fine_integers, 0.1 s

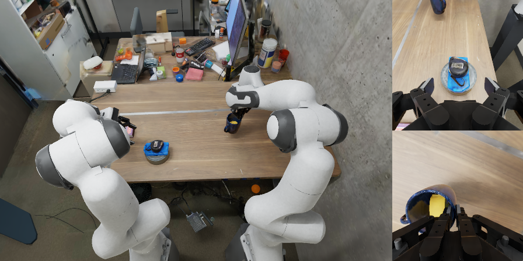R 594 -230 157, -1 0 -100, 36 -93 -1, 6. L 466 329 205, 0 -71 -70, -100 1 0, 85. Camera -185 45 1152, 57 -2 -82, -5 -100 -1
59429,-22985,15740,-30848,-5729,86,640,46604,32876,20476,17523,-17642,7325,8474

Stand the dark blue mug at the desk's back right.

61717,-25761,15880,-30368,-7995,50,19,46630,32872,20457,17526,-17640,7332,8491
